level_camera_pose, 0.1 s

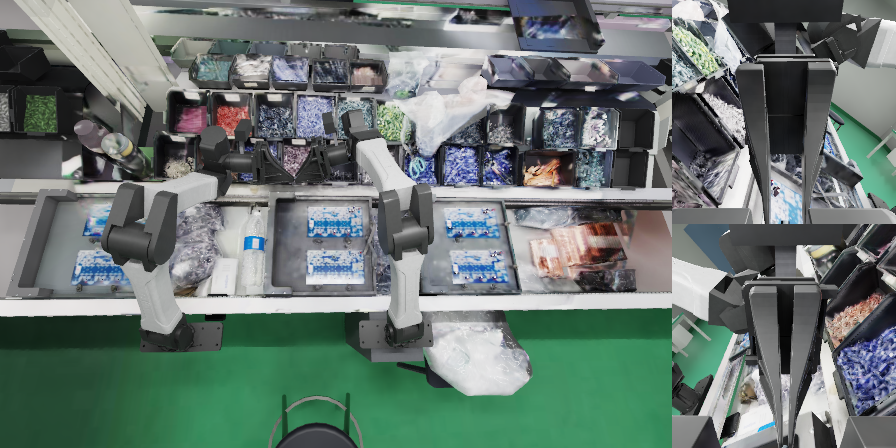R -54 735 367, -97 18 -17, -3 60 80, 24. L -82 740 366, 100 5 1, 3 -59 -81, 3. Camera 956, 6 95 31, 100 -6 0
R487684342403518483497560580024 L479685342600505501503441419003

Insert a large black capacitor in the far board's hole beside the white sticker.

R487684342403518483497559581000 L479685342600505501503441419000
